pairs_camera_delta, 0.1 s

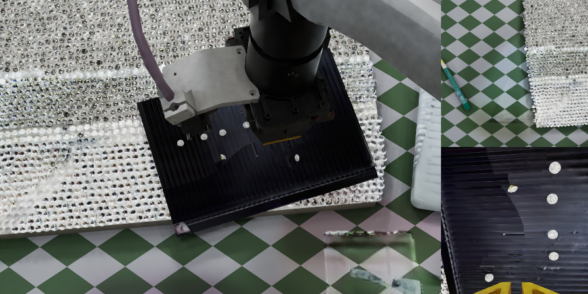R 45 -24 696, -4 46 89, -25 -86 43, 4. L -267 -88 472, 0 -9 100, 100 -2 0, 94. Camera 718, -1 -38 -93

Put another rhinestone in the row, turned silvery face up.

R: position x=+7 y=-25 z=+2 rotation rx=+6.7 ry=+9.3 rz=-6.0 grip=-3 | L: position x=+0 y=+0 z=+0
